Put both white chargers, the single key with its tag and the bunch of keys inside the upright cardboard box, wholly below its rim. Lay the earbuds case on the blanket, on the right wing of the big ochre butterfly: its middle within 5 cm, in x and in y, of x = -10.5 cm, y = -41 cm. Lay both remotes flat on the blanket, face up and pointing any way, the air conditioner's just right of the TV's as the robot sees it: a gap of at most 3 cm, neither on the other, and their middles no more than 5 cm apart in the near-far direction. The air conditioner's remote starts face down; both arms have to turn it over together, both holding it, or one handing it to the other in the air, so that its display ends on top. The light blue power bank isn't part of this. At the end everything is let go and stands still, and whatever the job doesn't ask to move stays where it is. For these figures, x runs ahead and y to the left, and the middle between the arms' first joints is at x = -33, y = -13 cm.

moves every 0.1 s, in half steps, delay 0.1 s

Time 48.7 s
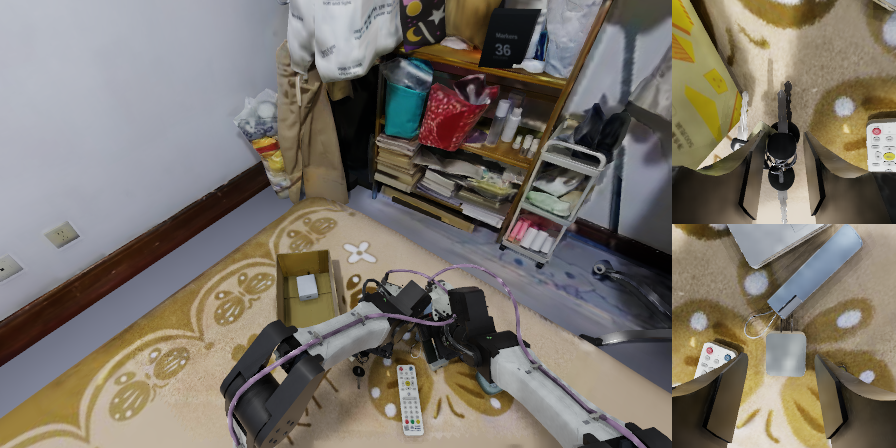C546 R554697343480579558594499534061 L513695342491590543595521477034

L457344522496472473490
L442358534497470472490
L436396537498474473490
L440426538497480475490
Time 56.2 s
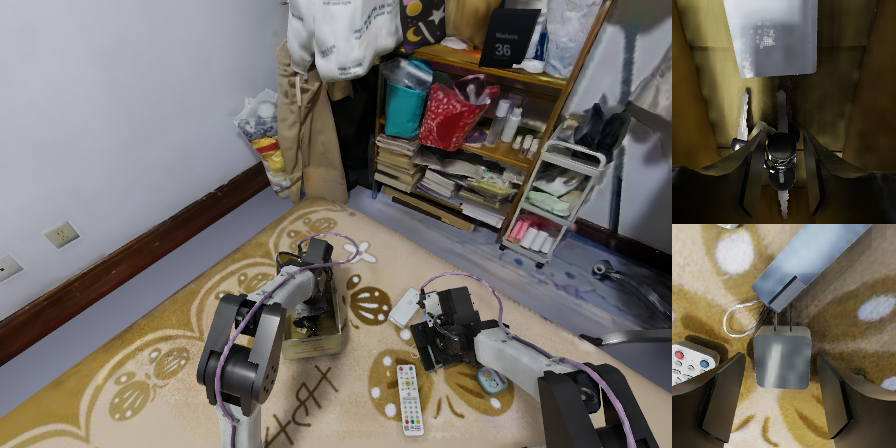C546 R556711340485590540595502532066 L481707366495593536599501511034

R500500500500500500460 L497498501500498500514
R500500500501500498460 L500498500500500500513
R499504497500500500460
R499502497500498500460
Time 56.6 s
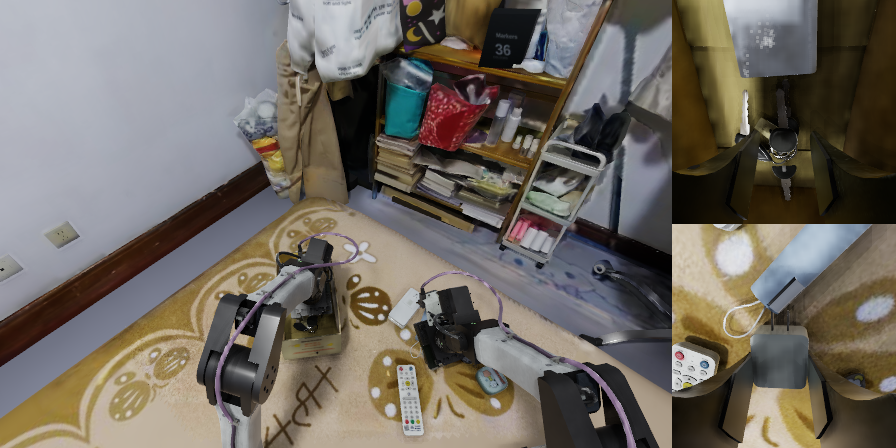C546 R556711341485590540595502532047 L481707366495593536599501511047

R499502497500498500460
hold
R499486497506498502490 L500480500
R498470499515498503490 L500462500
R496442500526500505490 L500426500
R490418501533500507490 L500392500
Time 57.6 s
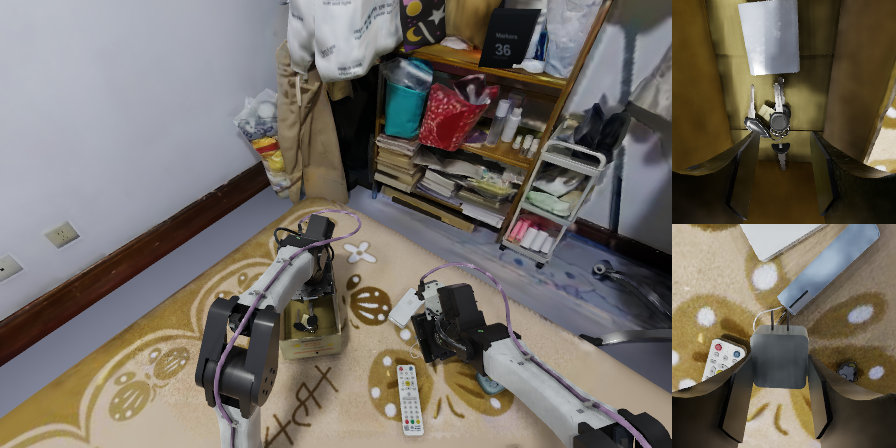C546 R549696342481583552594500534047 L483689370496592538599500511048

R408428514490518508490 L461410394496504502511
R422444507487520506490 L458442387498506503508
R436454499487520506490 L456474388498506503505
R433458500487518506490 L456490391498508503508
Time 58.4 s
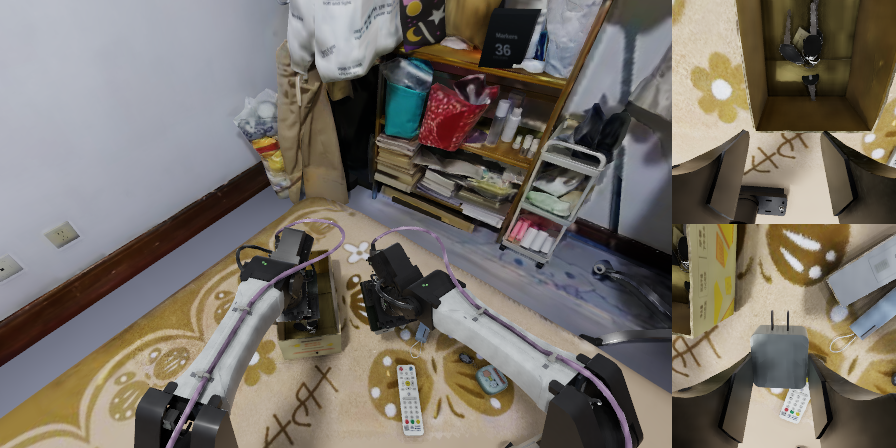C546 R521678348480586547596508527047 L473674344496591541600501509067

R421472504490514505490 L464492401500510500506
R420478503490514505490 L466494402500512500509
R419480505490514505490 L465496399498512499508
R417482506491514503490 L466498397498512499505
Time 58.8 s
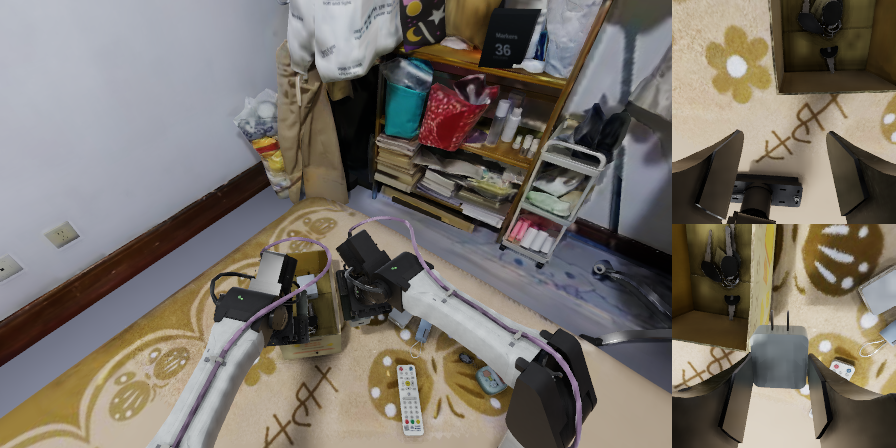C546 R505674351479587544597512523047 L466672330496589546600502506081

R417486503491512503490 L472500406497512498505
R422488502491512503490 L481504419494512498505
R435492498489512502490 L487506432494512498500
R447492497490510501490 L490510441492510497500
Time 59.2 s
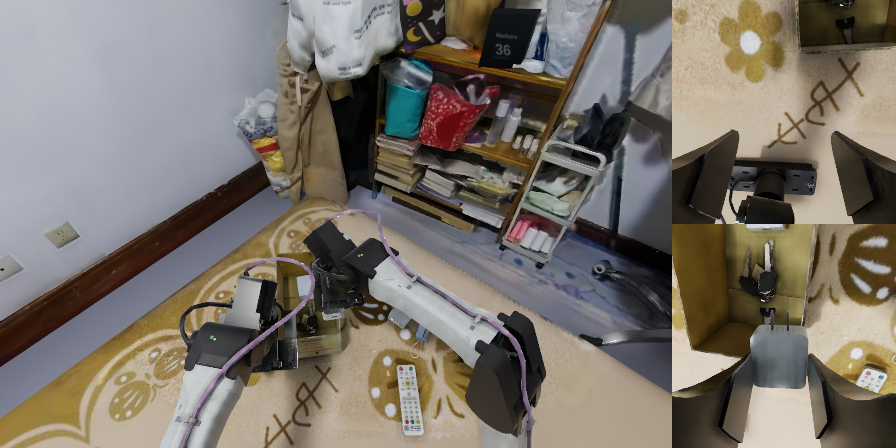C546 R493672353478588541597515520047 L462670321496588548600502505086

R468496494493508500490 L494510453492510497500
R474498493494508498490 L499510464492508497500
R477498492496506500490 L505510474494508498500
R472496496496506500490 L505510477495506497500
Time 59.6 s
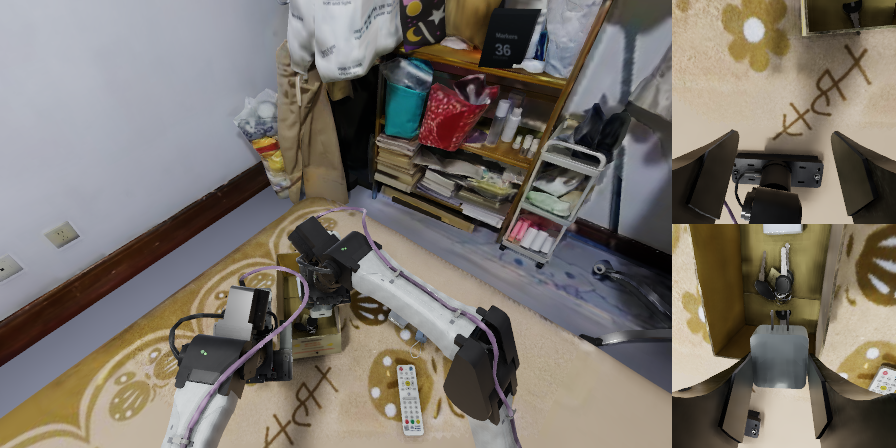C546 R488672354479589539597516517047 L460670317497588547600502503086

R473498494496504500490 L506508480495506497500
R475500494496504500490 L506508480495506497500
R478500493 L504506483497506498500
R478500493 L503504488
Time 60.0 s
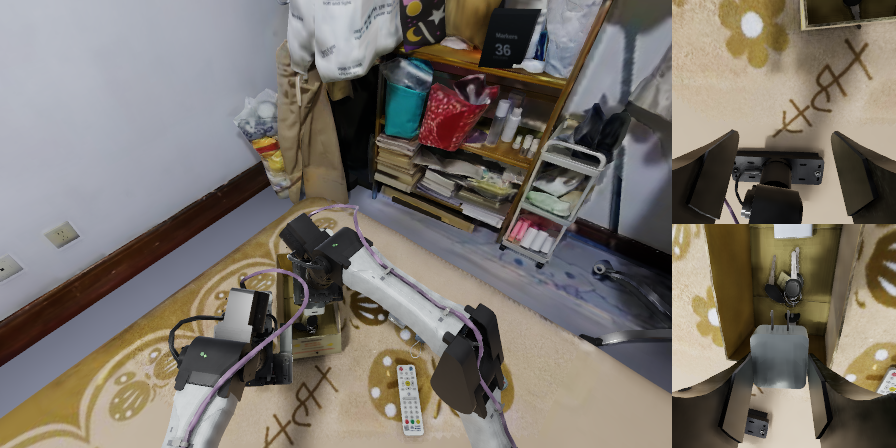C546 R484671355478590539597517515047 L460671315498589546600502502086

R475500494497504501490 L502502494
R481500493
R489502491
R492502490
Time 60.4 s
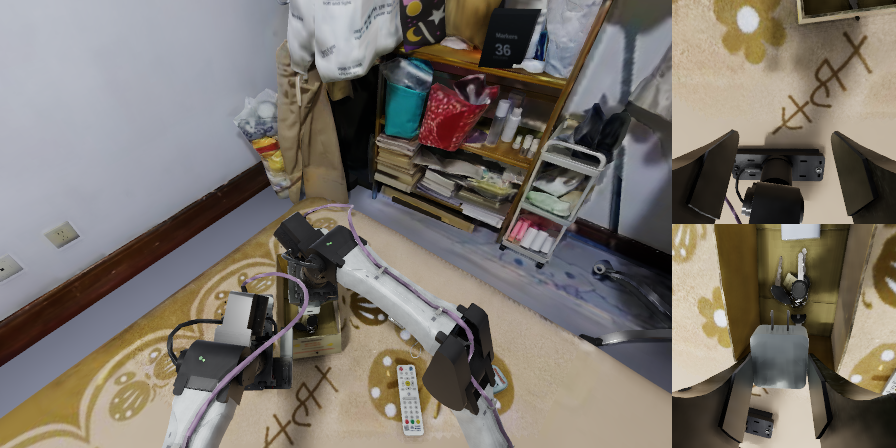C546 R482671355478590538597517515047 L461671314499589545600501500086

R493500493
R493500493
R493500493
R492500495
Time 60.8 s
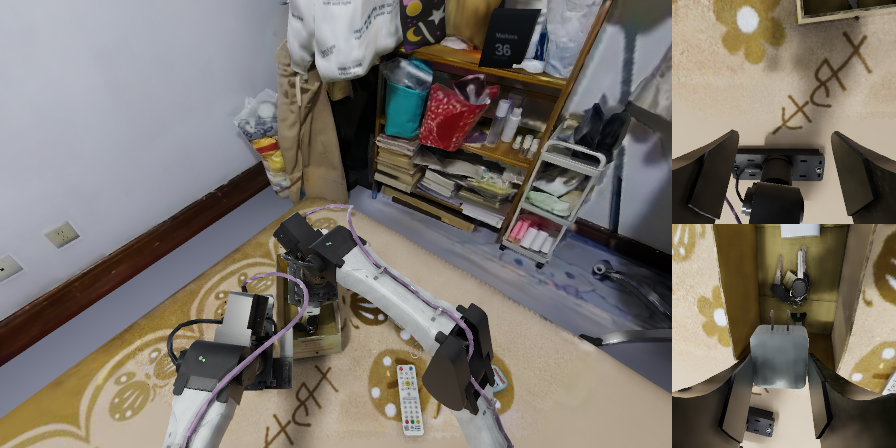C546 R482671354479590538597517514047 L461671314499589545600501500086

R495502497
hold
hold
hold
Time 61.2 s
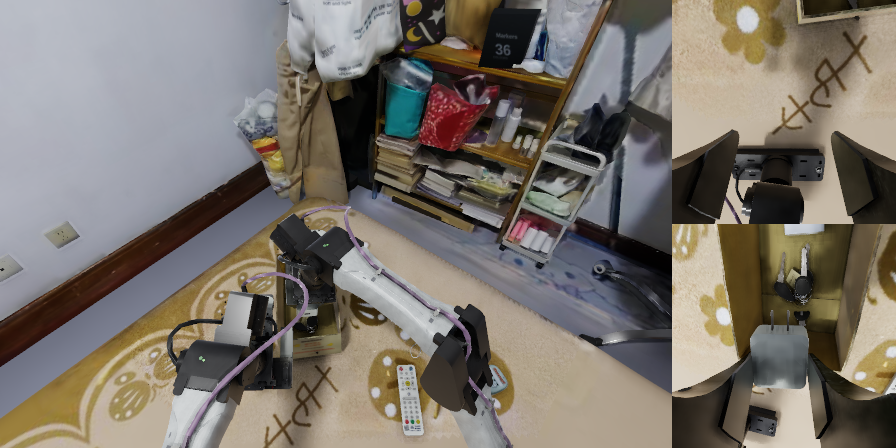C546 R481671354479590538598517514047 L461671314499589545600501500086

hold
R499526502496500495490
R496552502490500489490
R495580504486500484490
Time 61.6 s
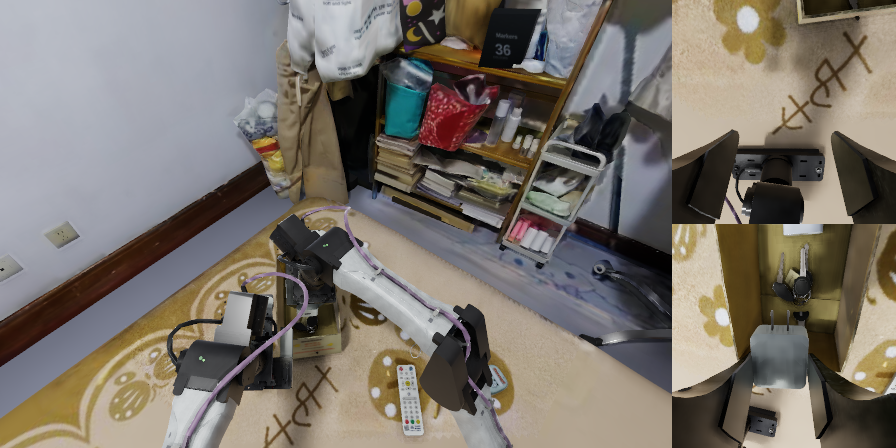C546 R481672354480591537598516513047 L461671314499589545600501500086

R496594502485500483490
R502574497487498487490
R503566495489498488490
R504562493489498488490
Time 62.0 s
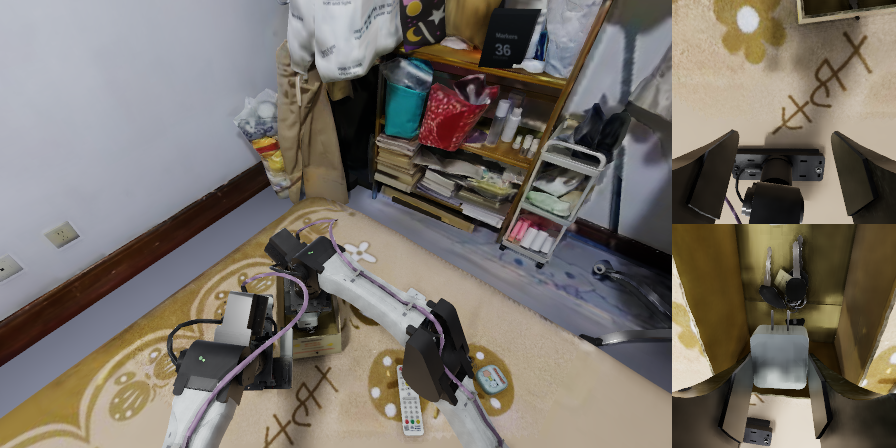C546 R480686355488595530599509512047 L461671314499589545600501500086

R504566493487498487490
R504568493487500487490
R504552493490498489490
R503534495494498494490
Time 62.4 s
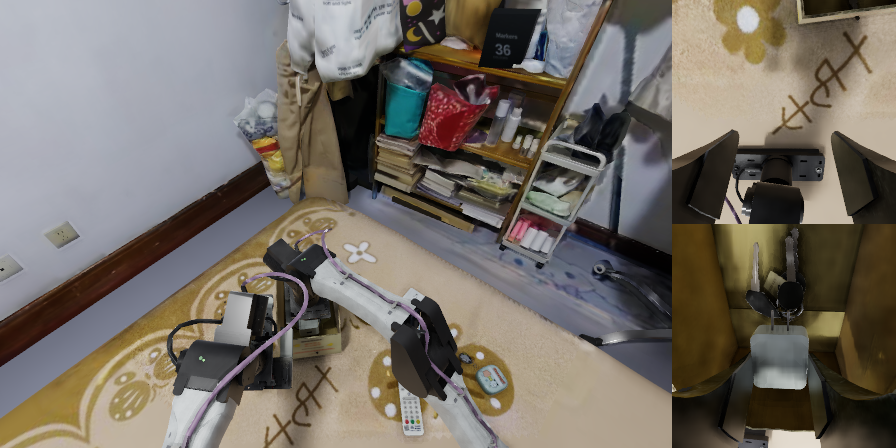C546 R480697354494597524599503512047 L461671314499589545600501500086

R502516497
R502516497497498498490
R504522493496498495490
R505528492494498494490
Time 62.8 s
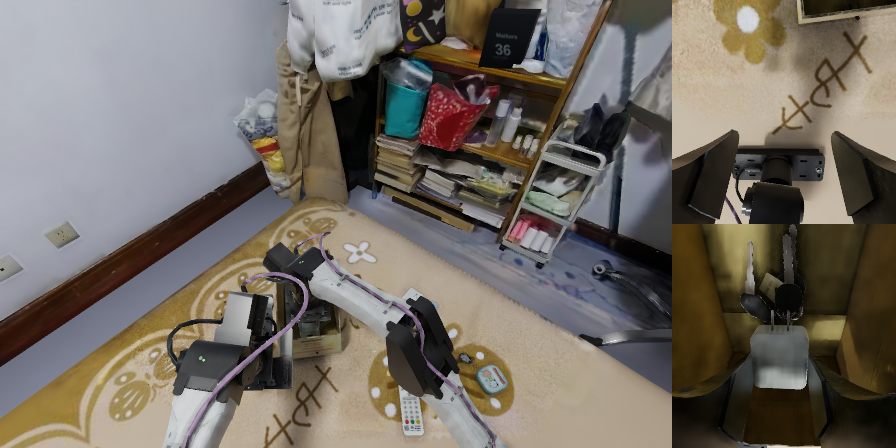C546 R481698354495597524599502512047 L461671314499589545600501500086

R505530492493498493490
R507532493493498493490
R504526493494498494490
R502516497
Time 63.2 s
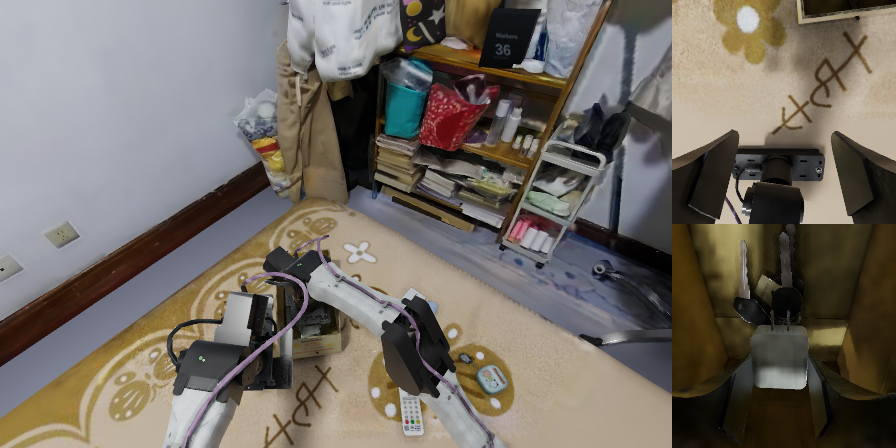C546 R481702354498598522599500512047 L461671314499589545600501500086

R499506497
hold
hold
R502504497
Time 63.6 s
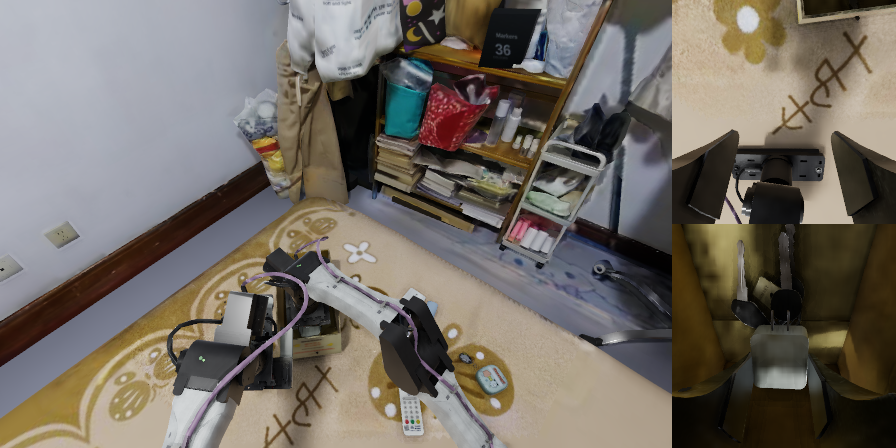C546 R481703354498598521599500512047 L461671314499589545600501500086

R502504497
R502504497
R502504497
R502504497
R502504497
R502502497
R502502497
R502502497
R502502497498500499514
R501502498498500499510
R502502497498500499509
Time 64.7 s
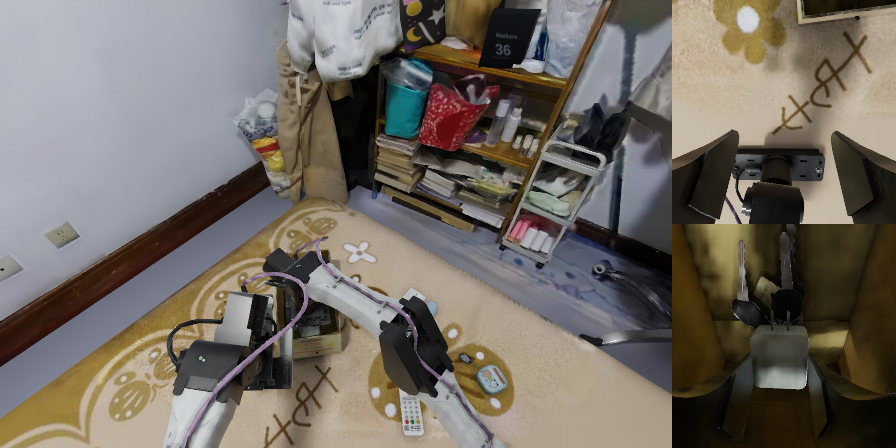C546 R481703354498598521599500512052 L461671314499589545600501500086

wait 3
R500484500502500504500
R499464502506500506500
R496426502510500514500
R495388504518500521500
R495344504525500528500
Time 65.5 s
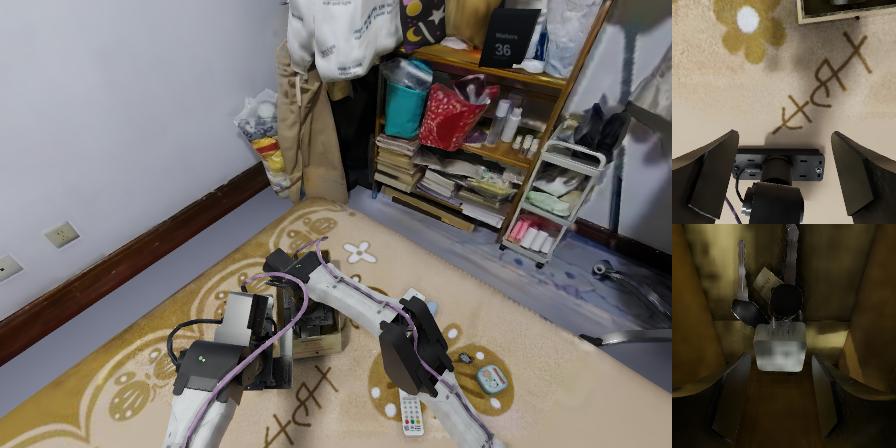C546 R481702354498598522599500512056 L461671314499589545600501500086

R495356504523500527500
R498342503525500528500
R528382508519510522500
R557408515516520515500
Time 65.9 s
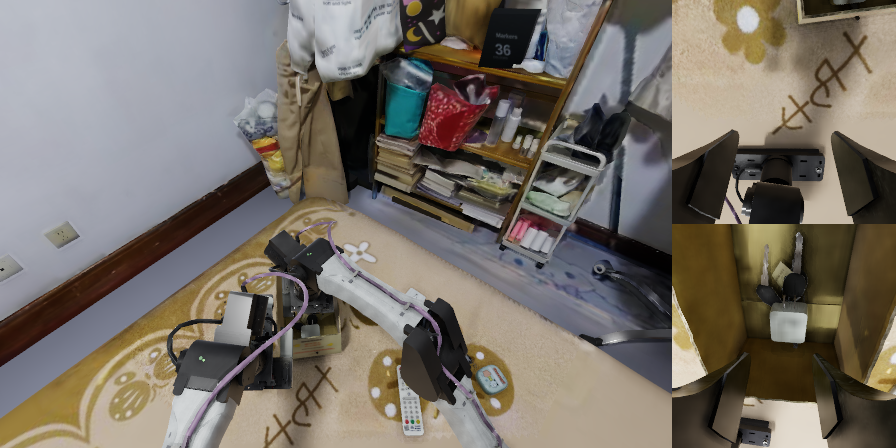C546 R480684354487594531599510512056 L461671314499589545600501500086

R568424520515526514500
R578438534516534513500
R584450547517540511500
R581460548517540511500
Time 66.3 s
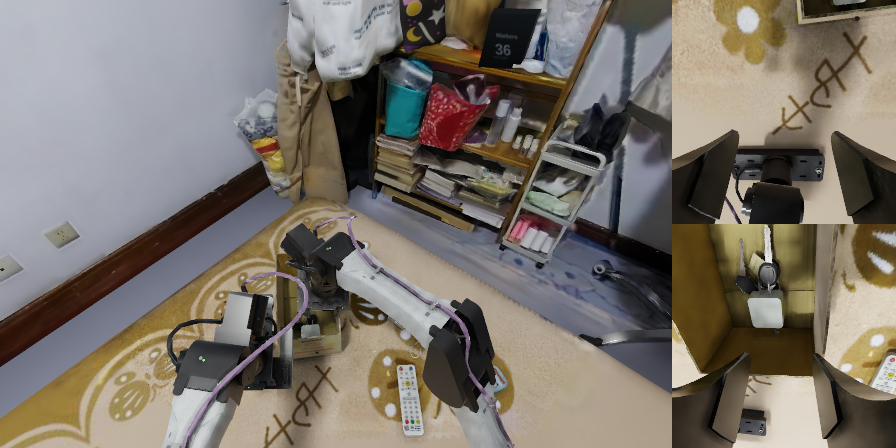C546 R490680353491594531600508504056 L461671314499589545600501500086

R580466549520542510506
R582470550520544510506
R574468548521542511500
R575474550521544511500
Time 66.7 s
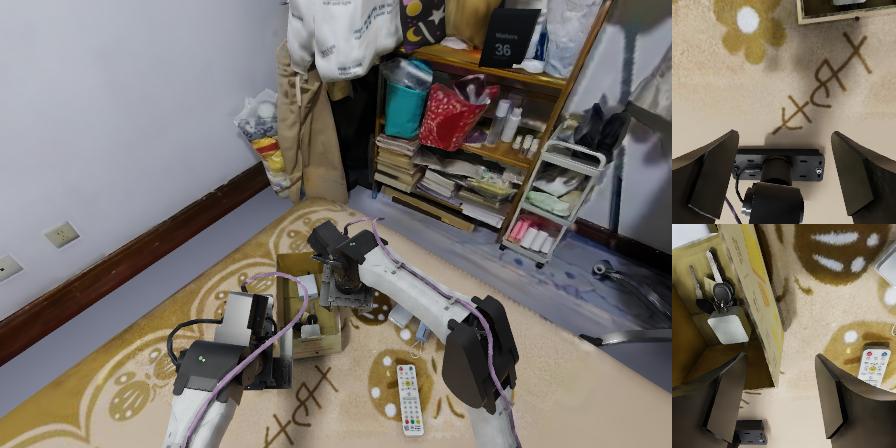C546 R505683357500595532599505485062 L461671314499589545600501500086

R577482550522544510500
R572484547522542510500
R572492547522542510505
R571496548523544508505
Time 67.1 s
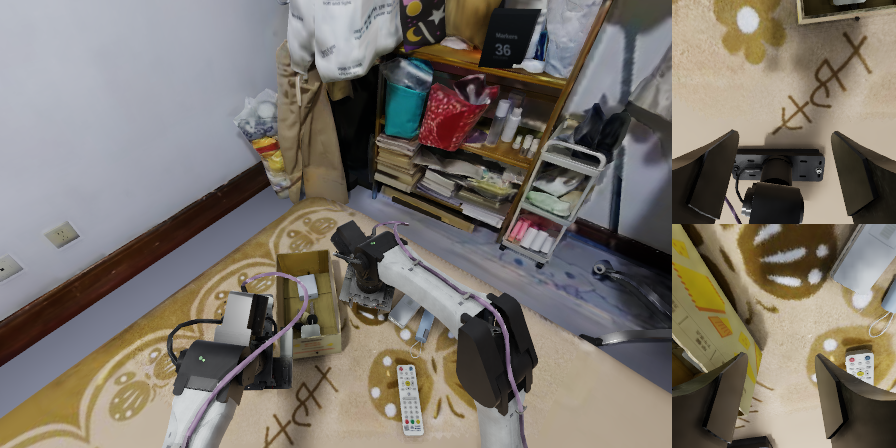C546 R516687360506594533595504470063 L461671314499589545600501500086

R568498549523542508500
R568498549523542508500
R564496548526540507500
R556492546526536507500
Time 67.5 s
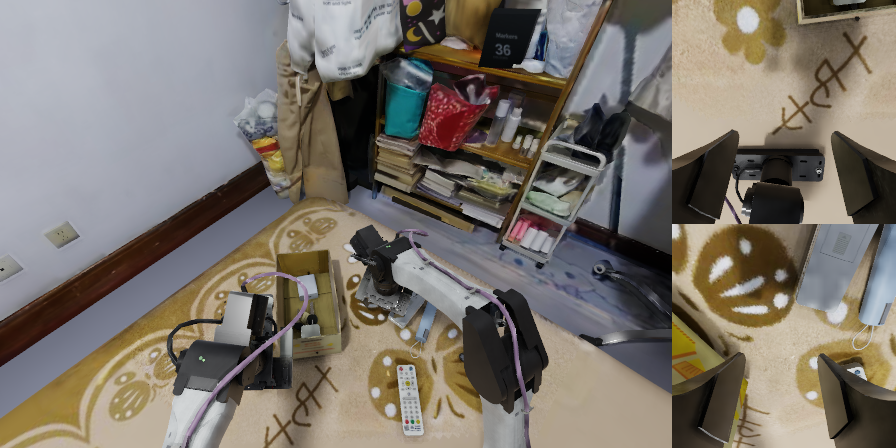C546 R527694363514594531589502455066 L461671314499589545600501500086

R548486543526532507500
R532472539525524506500
R528470537525522506500
R528472535523522505500
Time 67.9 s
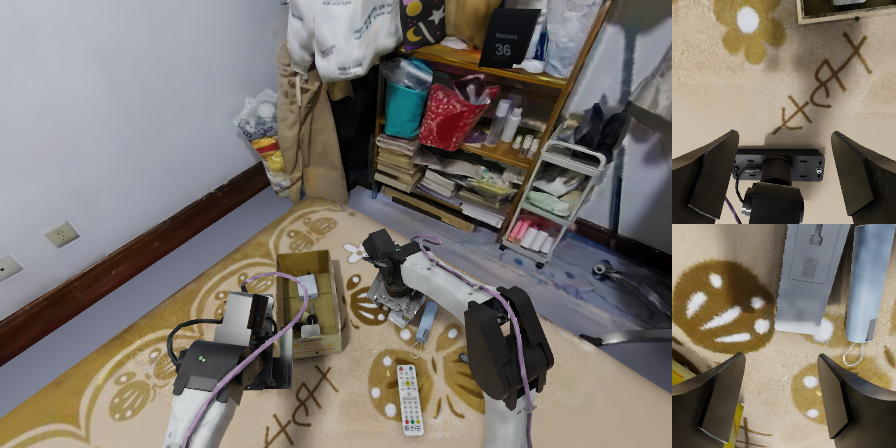C546 R533698366518593532583503445066 L461671314499589545600501500086

R530476531520522506500
R531476529520520506500
R529476528518518505500
R526478526518518505500
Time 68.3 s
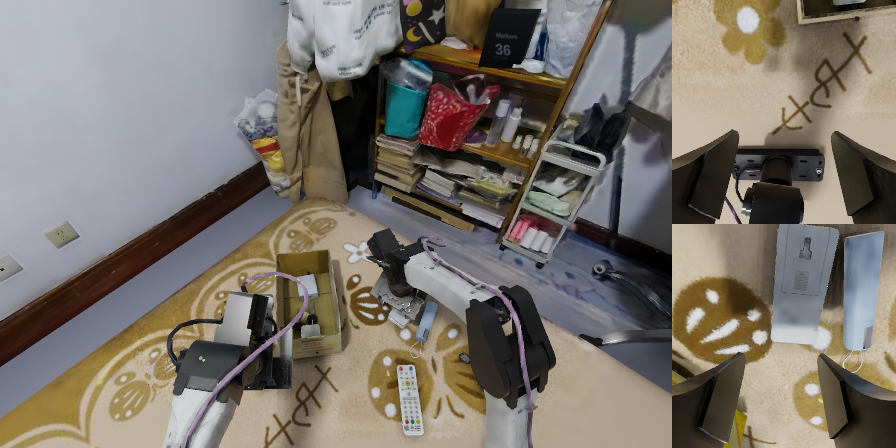C546 R536699367519593532581504441066 L461671314499589545600501500086

R525476528518518505500
R526478526519518503500
R523476524518516502500
R519476522517514504500
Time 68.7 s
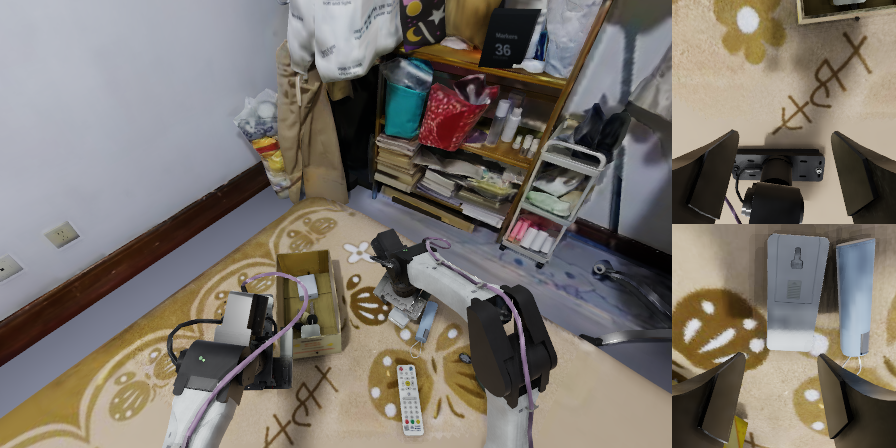C546 R538700367520592532578505438066 L461671314499589545600501500086

R514472523517512504500
R514472523517510504500
R513472520517510504500
R513472520517510504500
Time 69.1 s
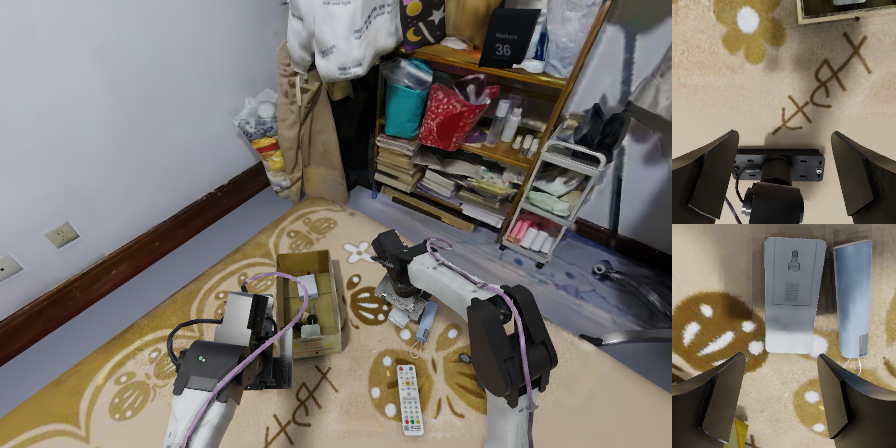C546 R538700368521592533578505437066 L461671314499589545600501500086

R512472518515510503500
R506472516512506503500
R502482511508504503500
R500494504
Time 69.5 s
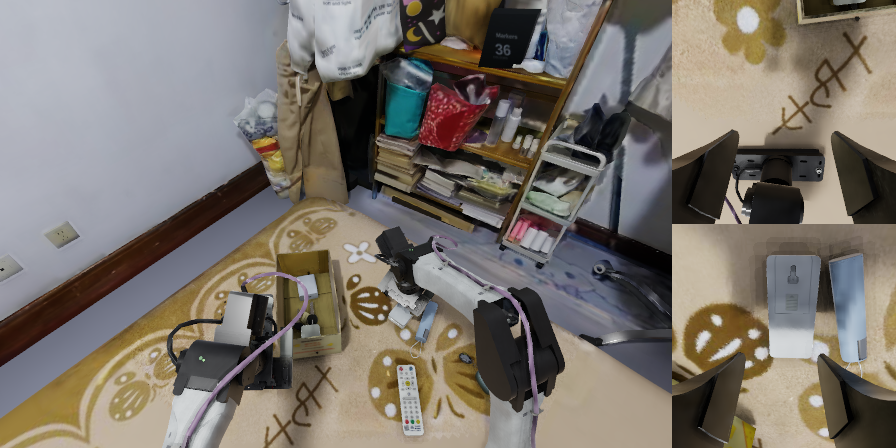C546 R540697370521590538575510434066 L461671314499589545600501500086

hold
hold
hold
R502524497493498496505
R503544495490496493505
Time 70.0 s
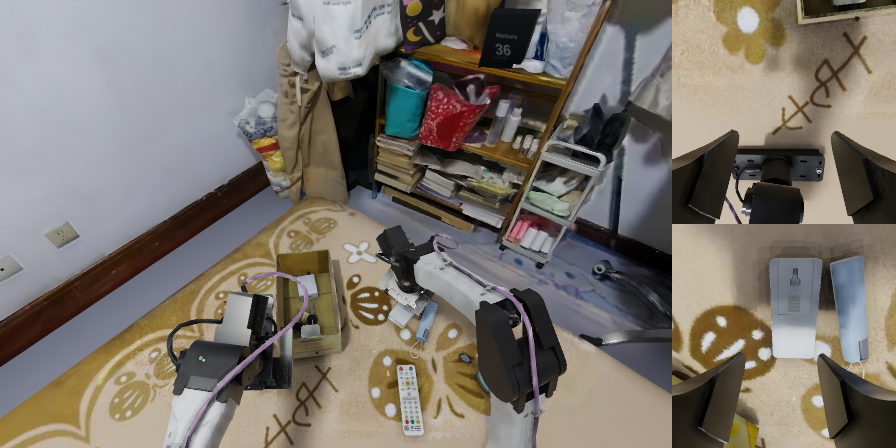C546 R540697371521590538574511434068 L461671314499589545600501500086

R503546495490496493500
R504560493485496493500
R507570490482496491500
R506572487479496491500
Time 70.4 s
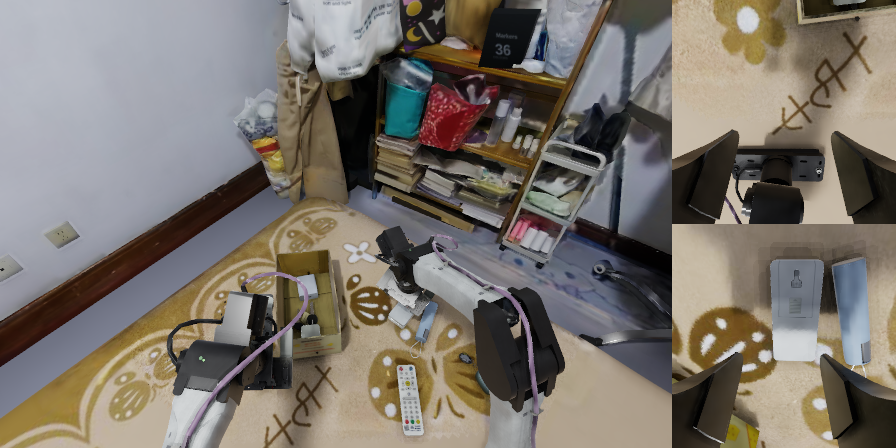C546 R540699371521590538574510434071 L461671314499589545600501500086

R506560487484496492500
R505552489485496493500
R505548489485496493500
R505552489485496493500
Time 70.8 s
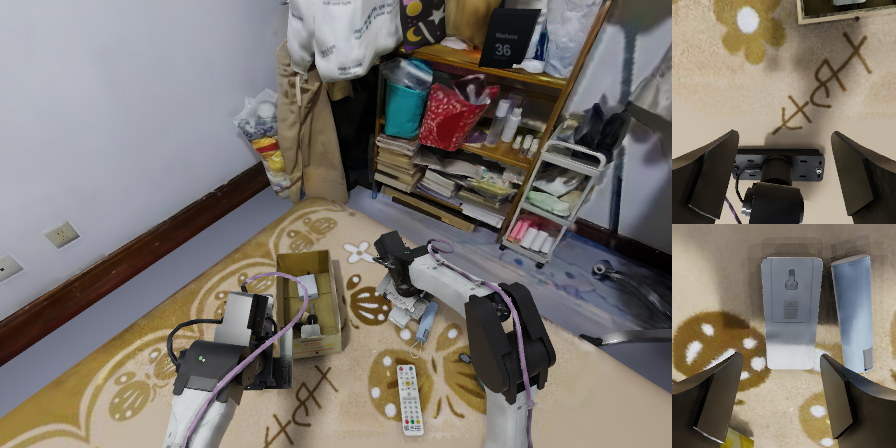C546 R540703370523591534574506434071 L461671314499589545600501500086

R506554487484496492500
R505552489484496492500
R505550489485496493500
R505542492487496494500
